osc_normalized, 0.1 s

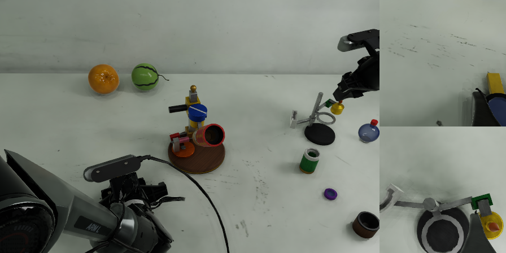R 592 -331 108, 45 22 -86, 43 -90 -1, 33. L 408 152 11, 80 32 -50, 37 -93 1, 29. Camera 18 28 527, 74 -2 -67, -1 -100 1

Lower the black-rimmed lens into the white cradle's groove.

[0.010, 0.034, 0.071, 0.020, -0.025, -0.013, 0.36, 0.000, -0.006, 0.036, -0.001, 0.002, -0.005, 1.00]
